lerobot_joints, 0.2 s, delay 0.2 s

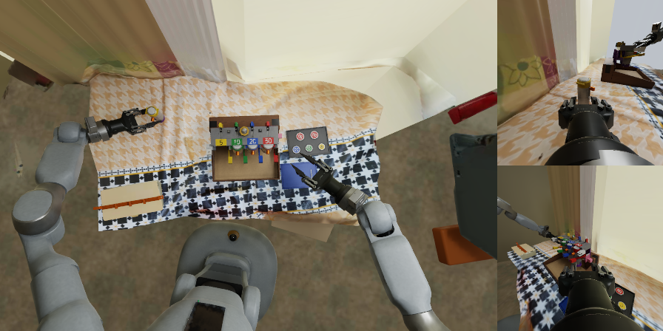R joints -36 22 -27 94 55 4 -33, 507 -179 168, 49 80 -35, 85 -53 -1, 45. L joints 17 -42 65 -25 -86 -32 68, 600 366 36, 52 -77 -37, -83 -55 0, 46. Camera 364 -40 1082, 10 2 -99, 18 -98 0
{"right_j1.pos": -36.0, "right_j2.pos": 22.4, "right_j3.pos": -26.7, "right_j4.pos": 94.0, "right_j5.pos": 54.9, "right_j6.pos": 4.2, "right_j7.pos": -32.9, "right_grip.pos": 44, "left_j1.pos": 17.2, "left_j2.pos": -42.1, "left_j3.pos": 65.1, "left_j4.pos": -24.8, "left_j5.pos": -86.0, "left_j6.pos": -31.8, "left_j7.pos": 68.1, "left_grip.pos": 46}

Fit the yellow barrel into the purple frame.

{"right_j1.pos": -36.0, "right_j2.pos": 22.4, "right_j3.pos": -26.7, "right_j4.pos": 94.0, "right_j5.pos": 54.9, "right_j6.pos": 4.2, "right_j7.pos": -32.9, "right_grip.pos": 45, "left_j1.pos": 17.7, "left_j2.pos": -42.8, "left_j3.pos": 62.6, "left_j4.pos": -24.4, "left_j5.pos": -83.1, "left_j6.pos": -31.3, "left_j7.pos": 67.5, "left_grip.pos": 1}
